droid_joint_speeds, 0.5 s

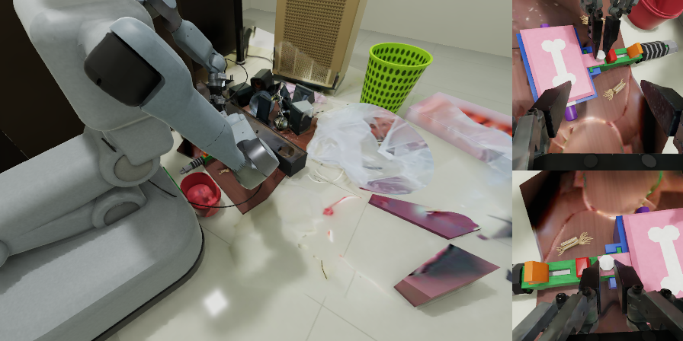R joints -30 74 -49 75 13 -28 -28, 340 172 75, 3 61 -79, 100 -3 1, 15. L joints -16 -55 114 -55 -61 -24 65, 376 232 142, -42 -50 -76, -91 26 32, 69. Camera -97 -660 893, 43 53 -74, 77 -63 0

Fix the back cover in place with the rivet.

[0.01, 0.00, -0.01, 0.01, 0.00, -0.01, 0.00, 0.71, 0.00, 0.00, 0.00, 0.00, 0.00, 0.01, 0.00, 0.31]
